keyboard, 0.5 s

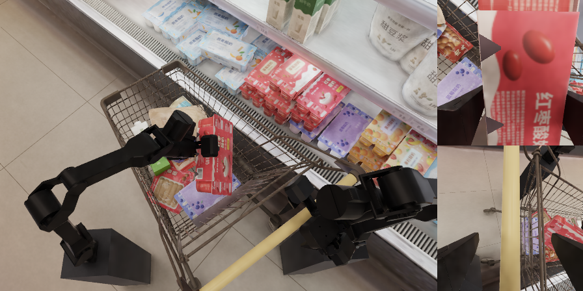R 168 696 138, -56 82 -9, -56 -30 77, 80. L -33 875 412, 64 72 28, 77 -60 -20, 63. Camera 1206, 0 90 44, 100 0 0

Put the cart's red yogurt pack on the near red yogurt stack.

L> d9 r121 w3 k2 q10 l31 x40
